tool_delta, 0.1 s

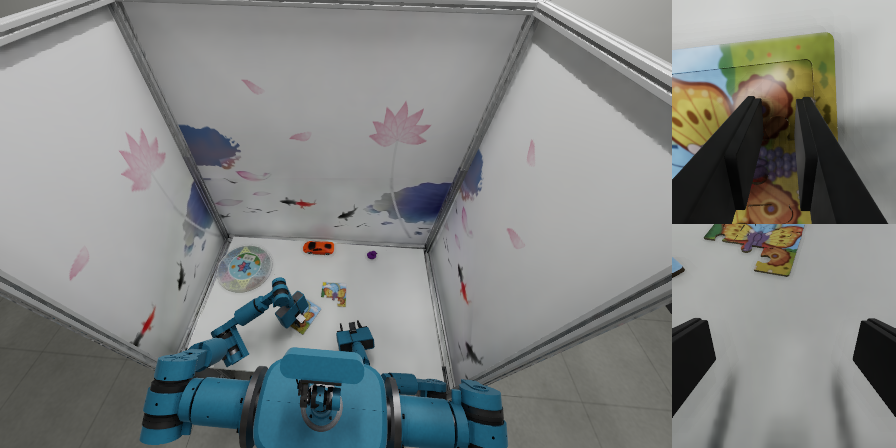R 80 1235 452, -13 63 77, 99 -1 17, 72. L -153 1273 478, 20 97 -16, -64 1 -77, 17. Camera 1294, 1 76 65, 100 -1 0

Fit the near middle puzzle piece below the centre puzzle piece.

R500500500 L500499502500500500499
